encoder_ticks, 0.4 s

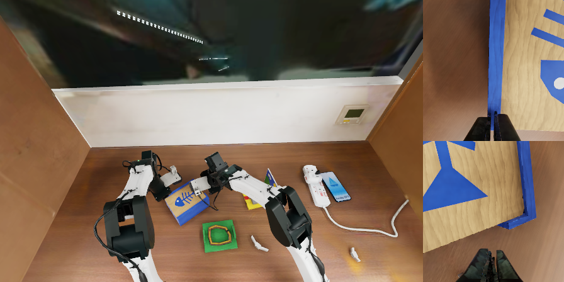R joints 36 134 108 -28 -11 -81, 454 131 78, 34 50 -80, 75 36 55, 0. L joints 10 112 87 -59 10 64, 391 292 90, 13 -16 -98, -80 -60 -1, 0. Camera -49 68 882, 69 2 -72, 0 -100 -3
2459,3576,3281,1728,1920,1129,0,2156,3328,3037,1381,2162,2771,0

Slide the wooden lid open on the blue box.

2458,3575,3274,1730,1921,1129,0,2157,3337,3040,1377,2164,2771,0
